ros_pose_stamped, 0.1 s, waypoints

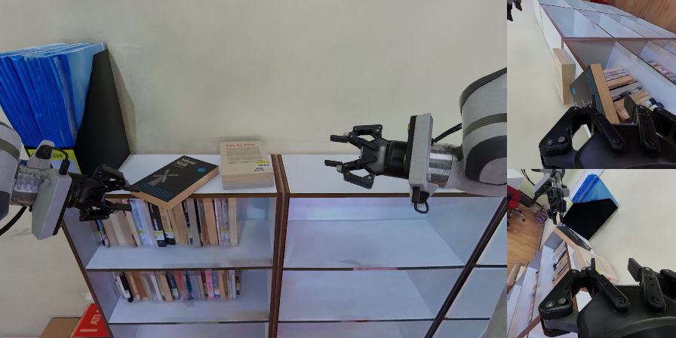R 413 -188 446, 42 90 -5, 70 -29 66, 58. L 407 280 320, 44 -75 -50, -19 47 -86, 52. Camera -135 0 715, 87 -2 -50, -2 -100 1
right_pose: {position: {x: 0.4127, y: -0.1875, z: 0.4456}, orientation: {x: -0.437, y: -0.580, z: -0.673, w: 0.142}}
right_gripper: {position: 0.0576}
left_pose: {position: {x: 0.4074, y: 0.2804, z: 0.3201}, orientation: {x: -0.196, y: 0.843, z: -0.477, w: 0.152}}
left_gripper: {position: 0.0516}

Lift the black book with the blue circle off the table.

right_pose: {position: {x: 0.4213, y: -0.1619, z: 0.4415}, orientation: {x: -0.491, y: -0.498, z: -0.681, w: 0.218}}
left_pose: {position: {x: 0.4150, y: 0.2732, z: 0.3204}, orientation: {x: -0.219, y: 0.796, z: -0.532, w: 0.188}}
